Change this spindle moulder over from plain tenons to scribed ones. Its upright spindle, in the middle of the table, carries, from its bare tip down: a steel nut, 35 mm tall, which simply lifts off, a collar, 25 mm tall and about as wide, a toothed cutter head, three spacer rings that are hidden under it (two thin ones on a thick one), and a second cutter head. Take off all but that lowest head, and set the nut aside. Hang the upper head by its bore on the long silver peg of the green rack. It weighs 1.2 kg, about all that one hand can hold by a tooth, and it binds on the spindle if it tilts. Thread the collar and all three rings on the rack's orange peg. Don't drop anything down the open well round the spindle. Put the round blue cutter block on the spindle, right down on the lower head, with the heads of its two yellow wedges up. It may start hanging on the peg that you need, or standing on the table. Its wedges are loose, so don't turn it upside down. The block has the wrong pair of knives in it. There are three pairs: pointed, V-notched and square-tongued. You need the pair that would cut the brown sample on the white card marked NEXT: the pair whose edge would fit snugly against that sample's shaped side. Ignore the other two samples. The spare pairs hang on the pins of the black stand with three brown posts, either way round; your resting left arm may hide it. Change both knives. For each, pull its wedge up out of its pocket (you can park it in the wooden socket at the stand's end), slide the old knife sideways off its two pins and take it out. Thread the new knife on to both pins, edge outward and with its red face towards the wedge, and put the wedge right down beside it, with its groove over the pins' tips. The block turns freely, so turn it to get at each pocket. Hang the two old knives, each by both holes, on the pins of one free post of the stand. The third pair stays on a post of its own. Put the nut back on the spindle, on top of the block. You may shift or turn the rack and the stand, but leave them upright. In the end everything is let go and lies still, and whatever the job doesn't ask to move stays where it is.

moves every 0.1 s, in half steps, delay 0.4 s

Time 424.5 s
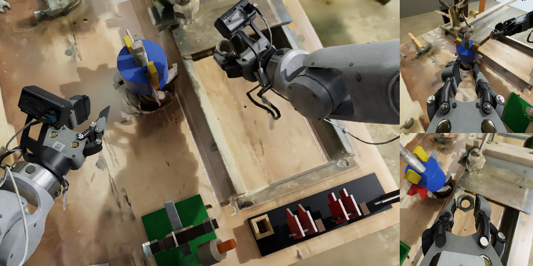C571 R511666353440555558572505569042e598578286 L457652316539531587591500459025e432559231

R397428490502500496490
R409442492502500495490
R428456494504500495490e452496495
R447470496504500495490e464502497
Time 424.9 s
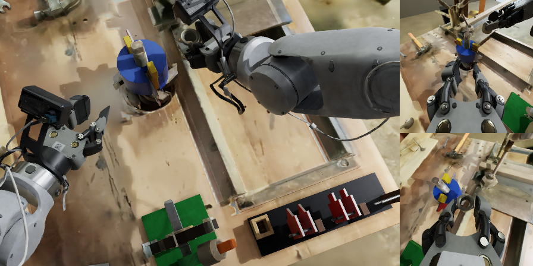C571 R493653351440554558572506569042e590573285 L457652316539531587591500459025e432559231

R458478496
R466482498501500498490
R482488501
R489500499
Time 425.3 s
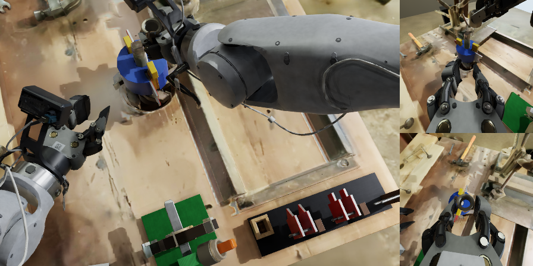C571 R478643349442556559573503568042e579571284 L457652316539531587591500459025e432559231

R493510501501500498490
R493512501
R495510502
R497510503
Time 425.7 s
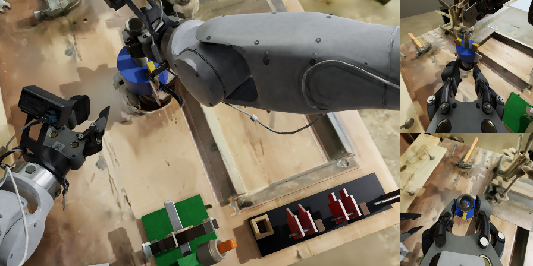C571 R472641349443557559573502568042e574571283 L457652316539531587591500459025e432559231

R495508502
R495508502
R497504503
R498500504
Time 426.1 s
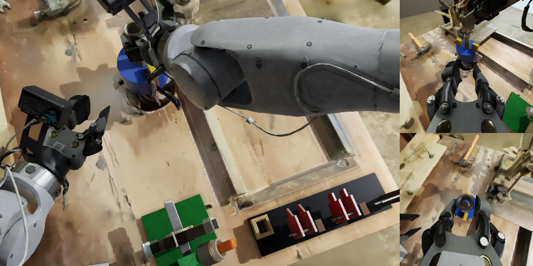C571 R471644348443558559573501569042e572572284 L457652316539531587591500459025e432559231

R500496504
R500496504
R500496504
R501496503
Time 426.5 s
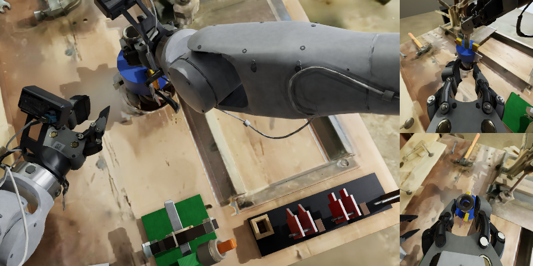C571 R470646348443558559573501569042e571573284 L457652316539531587591500459025e432559231

hold
hold
hold
R500504500
R503508499
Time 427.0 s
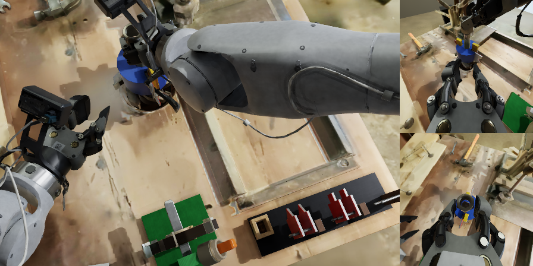C571 R470646348443557559573501569042e571574284 L457652316539531587591500459025e432559231

R503514497
R503516497
R503516499
R502516501
R502516501
R502514501
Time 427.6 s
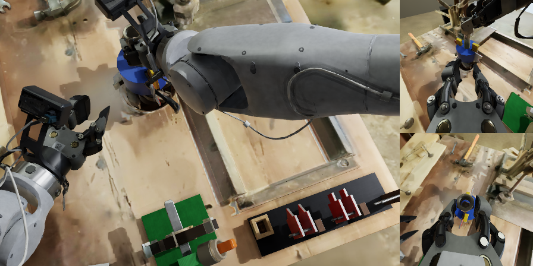C571 R470647348443557560573501569042e571574284 L457652316539531587591500459025e432559231

R500514500
R500514500
R498516499
R500516500
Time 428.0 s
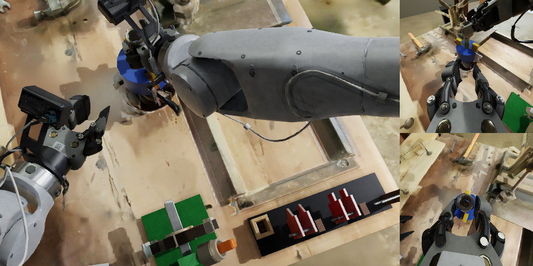C571 R471650348443557560573501568042e571576285 L457652316539531587591500459025e432559231

R500516500
R500514500
R500514500
R500516500
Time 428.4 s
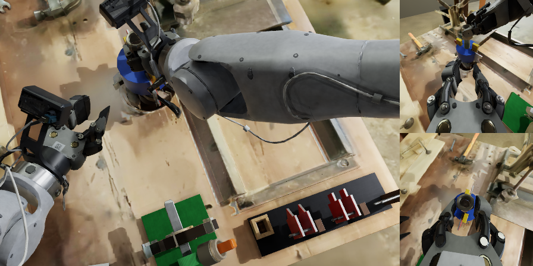C571 R471652348443557559573501568042e571577285 L457652316539531587591500459025e432559231

R500516500
R501516498
R500514500
R500516500
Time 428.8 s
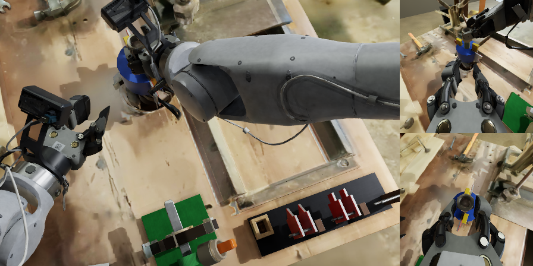C571 R471655348443557559573501568042e570578286 L457652316539531587591500459025e432559231

R500516500
R500516500
R500514500
R500514500
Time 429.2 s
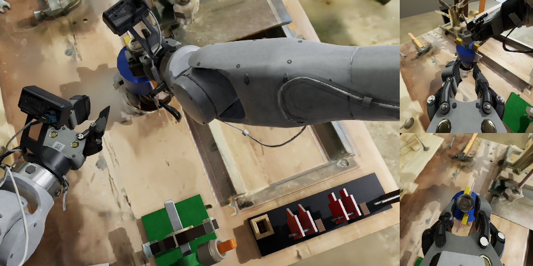C571 R471657348443557559573501569042e570580286 L457652316539531587591500459025e432559231

R500516500
R500516500
R501516498
R500514500
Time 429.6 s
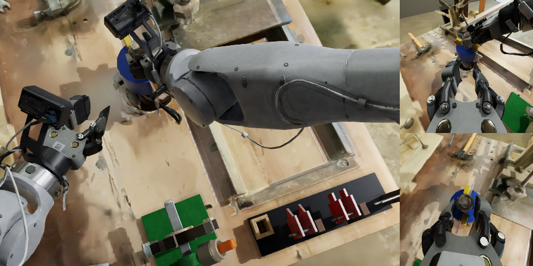C571 R471660348443557559573501568042e569581286 L457652316539531587591500459025e432559231

R500516500
R500516500
R501510498
R501506498
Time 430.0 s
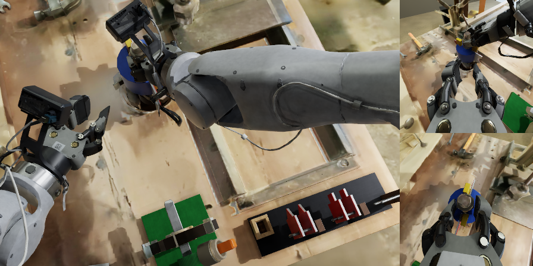C571 R471662348443557559573501568042e569583287 L457652316539531587591500459025e432559231

R503506499
R503506499
R501506498
R501506498
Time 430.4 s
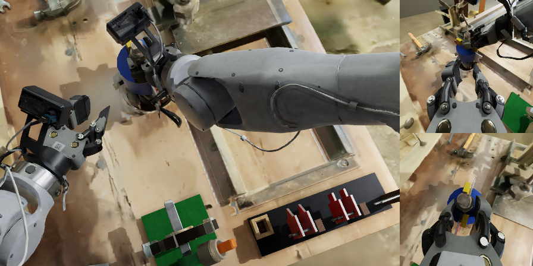C571 R470663349443557560573501569042e568584287 L457652316539531587591500459025e432559231

R503506499
R503506499
R500502500499500497514
R500498500499500497513
R500498500500500500512
R499496502
R521476479
R542454456
R550444453501498503500
R550450459501494503500
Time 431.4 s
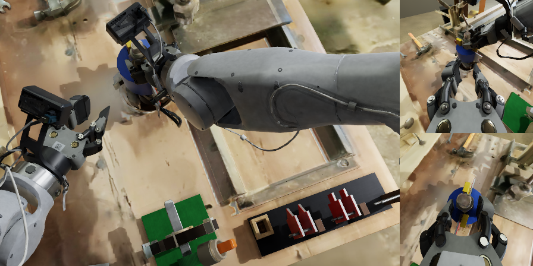C571 R470664349444557560573500569054e569583287 L457652316539531587591500459025e432559231

R544464467501494503500
R553474476506488507500
R562486475507482510500
R567494482506484507500
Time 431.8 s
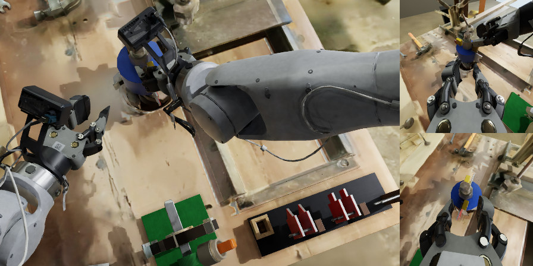C571 R477658342443557559572500569054e576577286 L457652316539531587591500459025e432559231

R544496489502490505500
R535494492502492505500e546502495
R533494491504490506500
R535496492504492506500
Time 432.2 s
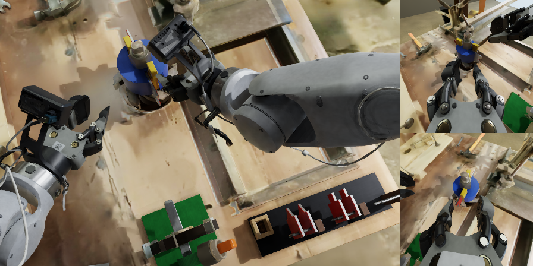C571 R488652335434552555564500577054e590572285 L457652316539531587591500459025e432559231

R529496494503494503500
R520496494501494503500
R515496496501494503500
R515496496
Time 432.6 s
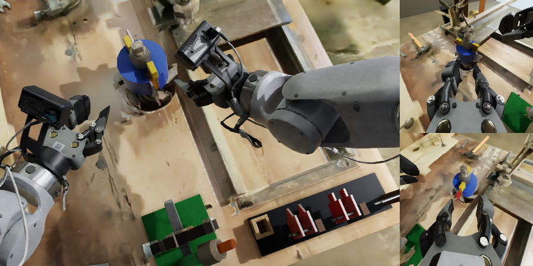C571 R495652333428548551558500581054e599571283 L457652316539531587591500459025e432559231

R515496496501496503500
R511496494
R512498497501496503500
R508496497
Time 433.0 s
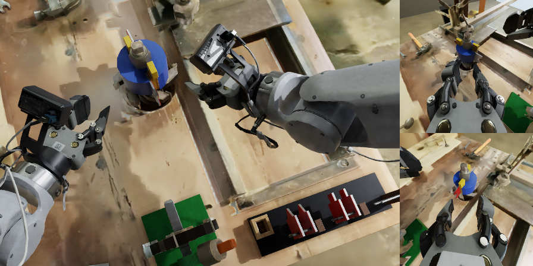C571 R499652332426546548555500584054e603571282 L457652316539531587591500459025e432559231

R506496501
R501496498
hold
hold
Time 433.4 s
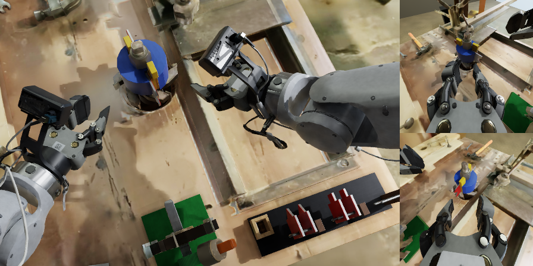C571 R501651331423544547552500585054e606571282 L457652316539531587591500459025e432559231

hold
hold
hold
hold
